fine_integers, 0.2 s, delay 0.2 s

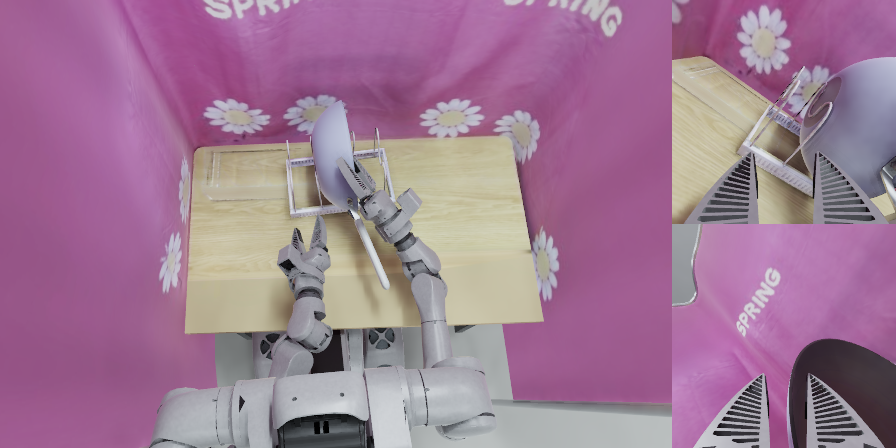R 559 -91 306, 74 53 41, 64 -37 -67, 46. L 450 19 152, 89 -3 -45, 24 -82 52, 69. Camera 13 -29 1327, 35 -2 -94, -9 -100 -1
55893,-9112,30550,-12725,1302,-14838,4628,45015,1899,15185,23223,6990,14145,6868

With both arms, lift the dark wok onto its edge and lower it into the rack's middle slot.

54336,-15149,31392,-12878,1426,-14741,8009,45010,1887,15191,23215,7007,14144,7030
